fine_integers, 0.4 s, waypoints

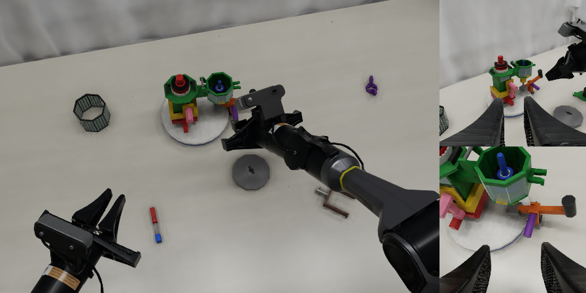R 436 -102 123, 66 32 -68, 32 -94 -13, 40. L 260 145 247, 84 -51 -17, -52 -86 0, 17. Camera -6 9 986, 42 -5 -91, -13 -99 0
43646,-10230,12332,-26483,-3647,-11024,4011,26026,14454,24652,20901,-5819,17640,1688

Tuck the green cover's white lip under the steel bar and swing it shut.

35121,-23249,6641,-28907,1855,-13568,4130,26034,14460,24645,20903,-5816,17639,1703
